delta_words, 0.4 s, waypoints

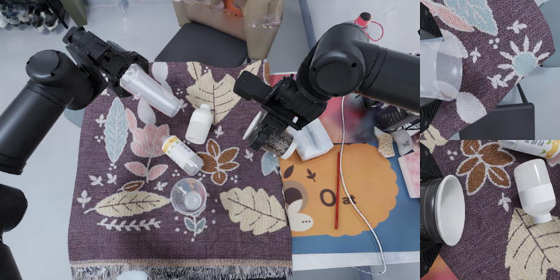R 149 648 253, -11 99 6, 53 1 85, 85. L -229 639 418, 10 97 20, 59 -22 78, 79. Camera 761, 0 94 33, 100 0 0

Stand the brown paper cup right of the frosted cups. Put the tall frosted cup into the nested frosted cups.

R left 13 up 6 near 30 tipaway 8 ccw 1 tipleft 14 close 13 L right 41 up 65 near 76 tipaway 19 cw 18 tipright 1 close 15
